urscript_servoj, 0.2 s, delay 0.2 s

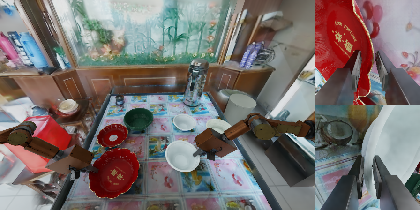R joints 26 37 4 -107 -92 -50 67, 714 -185 50, -1 57 -82, 0 82 57, 8. L joints -14 26 -17 -106 88 -54 -52, 648 273 40, 1 -55 -84, 1 84 -55, 16. Base. Camera 399 1 597, 78 0 -62, 0 -100 0
servoj([0.4616, 0.6428, 0.0785, -1.8727, -1.6124, -0.8708, 1.1618]) # right
rq_move(230) # right
servoj([-0.2430, 0.4539, -0.3010, -1.8565, 1.5383, -0.9390, -0.8998]) # left
rq_move(207) # left
set_base([0.000, 0.000, 0.0000])

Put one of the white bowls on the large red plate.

servoj([0.5316, 0.6277, 0.0994, -1.9097, -1.5636, -0.9359, 1.1950]) # right
rq_move(236) # right
servoj([-0.2747, 0.3964, -0.3441, -1.8606, 1.4526, -1.0045, -0.8426]) # left
rq_move(176) # left
set_base([0.000, 0.000, -0.0006])
